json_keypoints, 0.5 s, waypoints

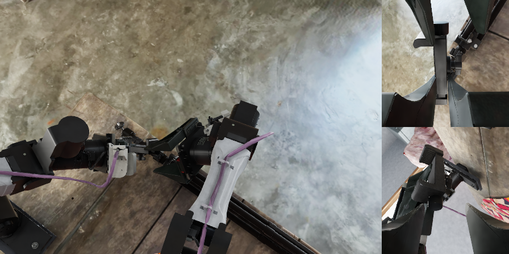R 302 9 161, -28 76 -59, -38 -65 -66, 54. L 291 69 137, 64 -57 -50, -76 -53 -37, 13. Camera 142 -196 1143, 25 18 -95, 58 -81 0
{"right": {"points": [336.0, -82.2, 231.5, 316.4, 33.0, 185.6, 288.0, -15.1, 136.8]}, "left": {"points": [213.2, 138.0, 197.1, 277.8, 60.3, 130.3, 303.2, 77.9, 142.8]}}

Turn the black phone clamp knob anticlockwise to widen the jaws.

{"right": {"points": [343.0, -81.2, 233.2, 345.4, 18.6, 156.9, 274.4, 5.4, 173.4]}, "left": {"points": [213.4, 138.2, 197.1, 282.9, 63.8, 132.8, 298.2, 74.4, 140.3]}}
